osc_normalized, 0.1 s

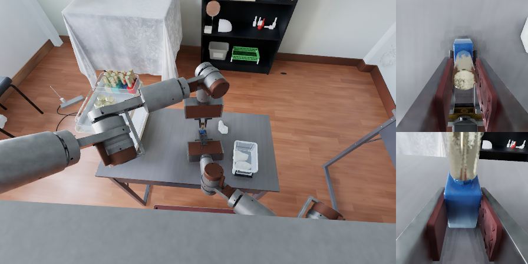R 540 8 20, 94 12 -30, 13 -99 -1, 22. L 550 9 83, 0 0 -100, 11 -99 0, 17. Base. Head 3 58. Camera 61 2 790, 53 3 -85, 6 -100 0

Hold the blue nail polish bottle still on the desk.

[0.000, 0.000, 0.000, 0.000, 0.000, 0.000, 1.00, 0.000, 0.001, 0.004, -0.001, 0.000, 0.162, 0.94, 0.000, 0.000, 0.000, 0.000, 0.000]
